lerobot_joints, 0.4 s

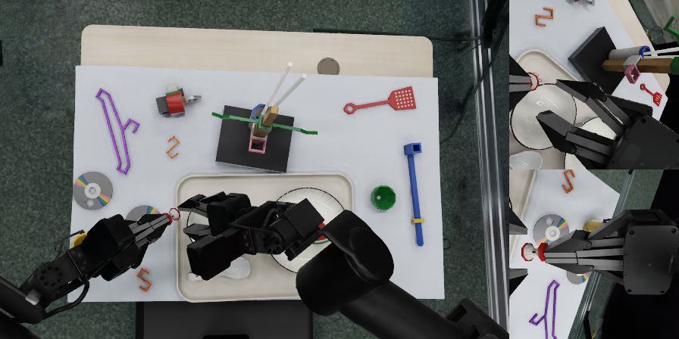R joints -6 -29 51 -117 26 24 51, 254 69 156, 3 72 -70, 94 21 26, 34. L joints 32 46 -13 -136 14 40 -23, 243 125 152, 35 -61 -71, -82 -57 9, 2. Camera 298 16 867, 6 -8 -100, 1 -100 8
{"right_j1.pos": -5.7, "right_j2.pos": -29.1, "right_j3.pos": 51.3, "right_j4.pos": -117.0, "right_j5.pos": 26.0, "right_j6.pos": 24.0, "right_j7.pos": 51.3, "right_grip.pos": 32, "left_j1.pos": 31.6, "left_j2.pos": 45.6, "left_j3.pos": -12.9, "left_j4.pos": -135.8, "left_j5.pos": 14.1, "left_j6.pos": 40.0, "left_j7.pos": -22.5, "left_grip.pos": 1}

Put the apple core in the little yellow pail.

{"right_j1.pos": -3.7, "right_j2.pos": -31.6, "right_j3.pos": 49.0, "right_j4.pos": -118.8, "right_j5.pos": 24.2, "right_j6.pos": 23.3, "right_j7.pos": 50.2, "right_grip.pos": 33, "left_j1.pos": 31.2, "left_j2.pos": 47.1, "left_j3.pos": -13.0, "left_j4.pos": -136.5, "left_j5.pos": 13.6, "left_j6.pos": 41.6, "left_j7.pos": -23.2, "left_grip.pos": 0}
